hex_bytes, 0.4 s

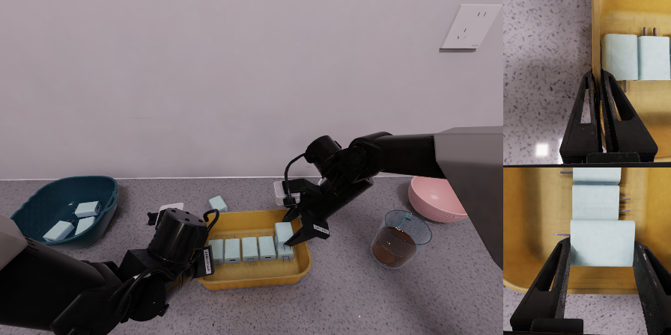R 82 413 288, -55 83 -3, -7 -1 100, 47. L -115 425 239, 7 73 68, 98 -16 8, 7. Camera 489, 0 64 77, 100 0 0

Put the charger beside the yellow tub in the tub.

7B97F886E800800800FB9800800800800800800FAB
